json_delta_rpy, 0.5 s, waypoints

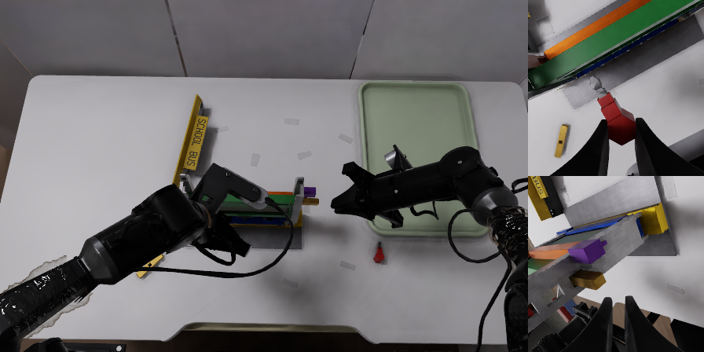R 286 -137 165, 1 71 -70, -37 -65 -67, 7. L 231 85 202, 22 -10 -97, -48 -88 -2, 16. Camera 32 2 929, 37 0 -93, 2 -100 1

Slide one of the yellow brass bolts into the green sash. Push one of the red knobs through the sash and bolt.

{"right": {"position": {"x": 1.2, "y": -1.8, "z": -5.1}, "rotation": {"roll": 1.4, "pitch": 17.5, "yaw": -18.3}, "grip": 0.01}, "left": {"position": {"x": 0.1, "y": -0.3, "z": 0.0}, "rotation": {"roll": -0.1, "pitch": 0.0, "yaw": 0.0}, "grip": 0.00}}
